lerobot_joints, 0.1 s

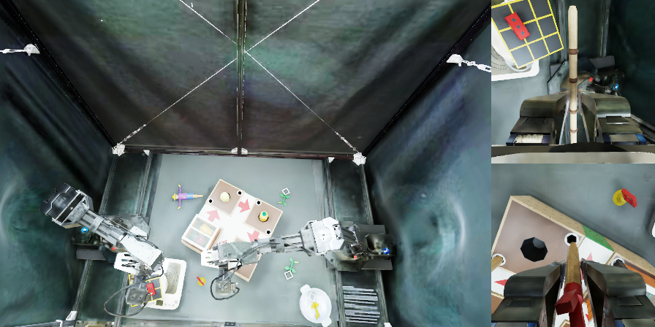R joints 11 31 -34 0 92 -81, -90 29 172, 1 1 -100, -5 100 1, 14. L joints -27 -11 12 -15 117 60, -122 316 264, 1 51 -86, 2 86 51, 6. Camera -220 -21 1244, 43 -1 -90, 3 -100 3
{"right_j1.pos": 10.7, "right_j2.pos": 30.6, "right_j3.pos": -34.0, "right_j4.pos": -0.3, "right_j5.pos": 91.9, "right_j6.pos": -81.2, "right_grip.pos": 24, "left_j1.pos": -26.9, "left_j2.pos": -11.4, "left_j3.pos": 11.8, "left_j4.pos": -15.1, "left_j5.pos": 116.8, "left_j6.pos": 60.0, "left_grip.pos": 10}

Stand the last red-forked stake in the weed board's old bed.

{"right_j1.pos": 11.0, "right_j2.pos": 30.6, "right_j3.pos": -33.9, "right_j4.pos": -0.3, "right_j5.pos": 92.1, "right_j6.pos": -81.1, "right_grip.pos": 0, "left_j1.pos": -26.9, "left_j2.pos": -11.4, "left_j3.pos": 11.8, "left_j4.pos": -15.1, "left_j5.pos": 116.8, "left_j6.pos": 60.0, "left_grip.pos": 0}
